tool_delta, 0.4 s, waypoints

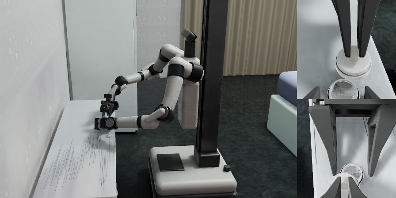R -236 777 1824, -4 65 -76, -100 0 5, 6. L -247 815 1792, 5 45 89, 100 0 -6, 39. Base. Camera 826, 0 34 94, 100 0 0

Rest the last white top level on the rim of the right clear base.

R497500502500499501497 L500500500500500500499 B500500500
